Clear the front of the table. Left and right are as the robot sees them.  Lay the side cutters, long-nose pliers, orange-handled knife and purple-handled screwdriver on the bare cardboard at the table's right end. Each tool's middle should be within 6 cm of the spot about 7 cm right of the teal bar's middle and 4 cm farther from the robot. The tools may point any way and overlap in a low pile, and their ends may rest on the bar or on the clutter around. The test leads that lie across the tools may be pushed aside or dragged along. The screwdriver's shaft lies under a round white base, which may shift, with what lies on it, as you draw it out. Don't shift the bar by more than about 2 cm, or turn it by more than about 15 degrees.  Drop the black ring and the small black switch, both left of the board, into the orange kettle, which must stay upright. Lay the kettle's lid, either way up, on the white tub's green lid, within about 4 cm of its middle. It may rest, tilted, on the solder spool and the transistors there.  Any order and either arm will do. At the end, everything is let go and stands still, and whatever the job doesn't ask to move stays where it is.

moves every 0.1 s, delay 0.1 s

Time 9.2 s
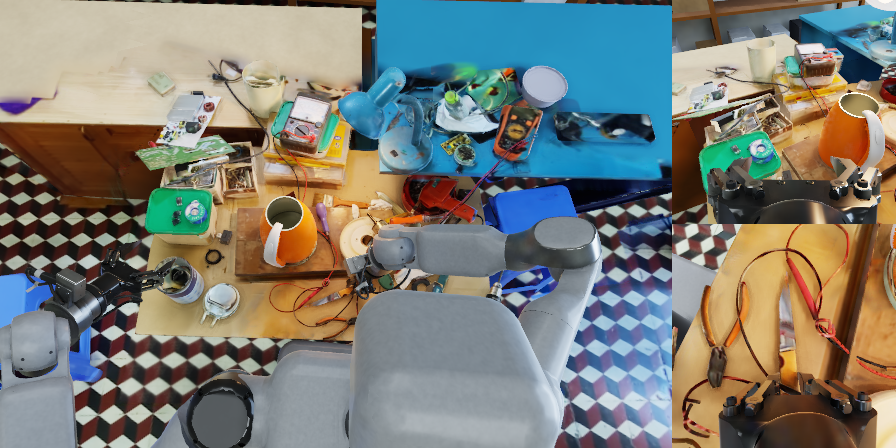C568 R512811323470595489465500594020e612694311 L406736329536559572590500456088e400696187

R498454501501514505490
R503453500500521508490
R506454500500524509490e540490465
R521462500499526507490e537475465
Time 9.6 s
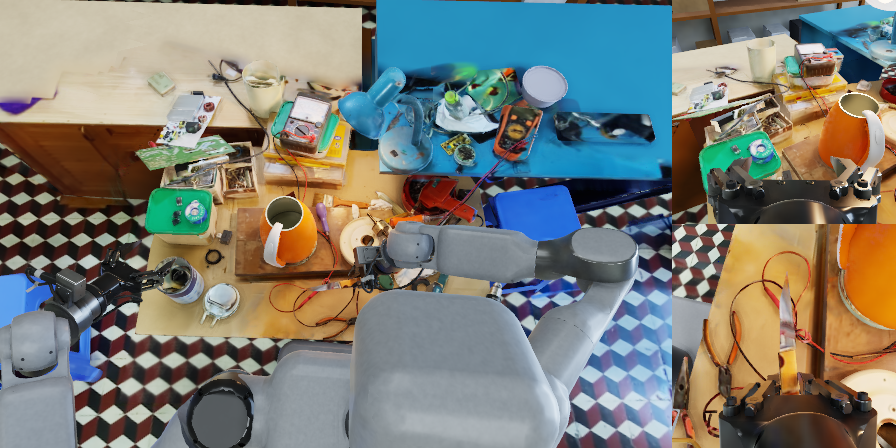C568 R513793324460592499494498600020e623689302 L406736329536559572590500456088e400696187

R529464502499525505490
R542476504499526501490
R547485504498527499490e525469462
R551493504497527499490
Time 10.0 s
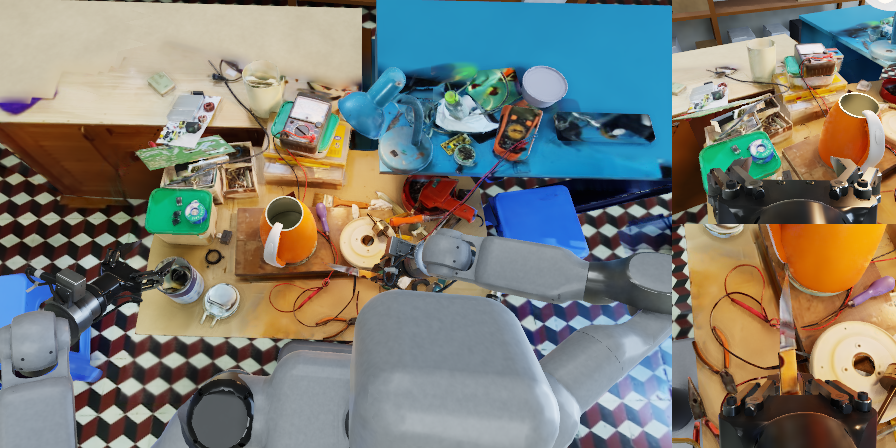C568 R529783326459590513532501595020e636680286 L406736329536559572590500456088e400696187

R552496506498527499490
R552499504497527499490e519491457
R551498504497527499490
R552497507498528499490
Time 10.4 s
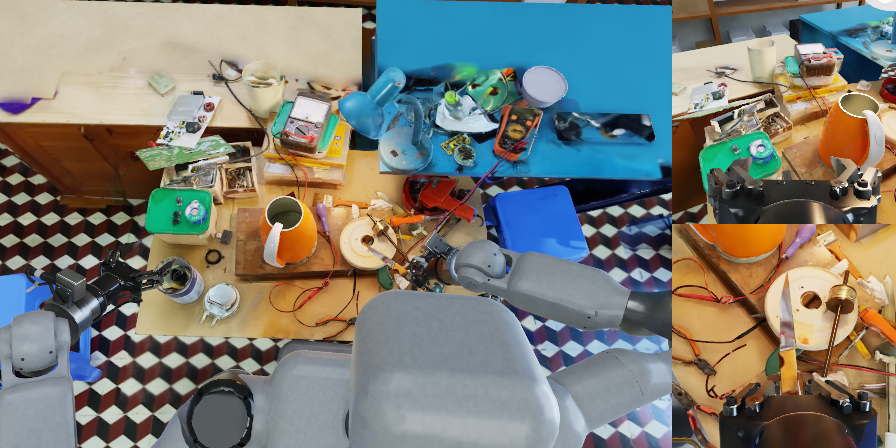C568 R550782329468592524567504574020e644675269 L406736329536559572590500456088e400696187

R552498506498527499490
R551498506498527499490
R552498506497528499490
R551501507498527500490
